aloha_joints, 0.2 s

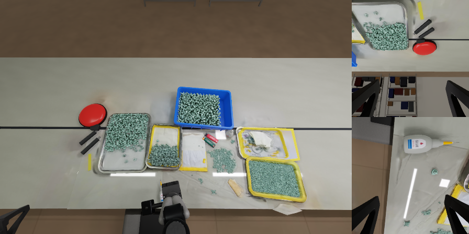R joints -55 72 -81 -141 -16 49 -59, 290 -163 130, 0 1 -100, 98 20 0, 80. L joints 51 82 116 -136 24 -67 -92, 281 254 366, 59 1 -81, 0 100 1, 80. Camera 338 -176 791, 45 0 -89, 1 -100 0
[0.883, 1.434, 2.021, -2.376, 0.420, -1.177, -1.614, 0.89, -0.955, 1.260, -1.407, -2.459, -0.277, 0.854, -1.038, 0.89]

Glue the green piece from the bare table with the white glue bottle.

[0.883, 1.434, 2.021, -2.376, 0.420, -1.177, -1.614, 0.83, -1.074, 1.214, -1.548, -2.389, -0.342, 0.714, -1.020, 0.82]
